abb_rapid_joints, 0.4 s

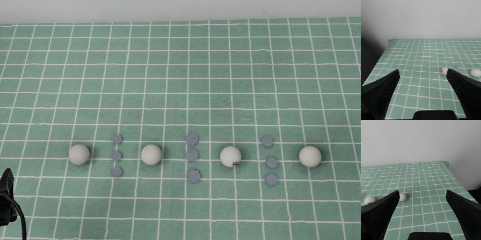R joints -4 14 -11 -5 26 6, 185 -318 184, 90 -13 -42, -14 -99 1, 98. L joints 5 14 -12 0 28 1, 184 313 181, 88 11 -45, 10 -99 -6, 98. Camera 10 -13 689, 47 4 -88, 0 -100 -4
T_ROB_R: MoveAbsJ [-4.4,14.4,-11.1,-5.4,25.8,5.6], vmax, fine, tool0;
T_ROB_R: g_MoveTo 98.5;
T_ROB_L: MoveAbsJ [4.9,14.5,-11.6,-0.2,28.2,1.1], vmax, fine, tool0;
T_ROB_L: g_MoveTo 98.2;

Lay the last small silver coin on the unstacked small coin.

T_ROB_R: g_MoveTo 99.1;
T_ROB_L: MoveAbsJ [4.7,13.8,-11.0,0.3,26.8,0.2], vmax, fine, tool0;
T_ROB_L: g_MoveTo 98.7;
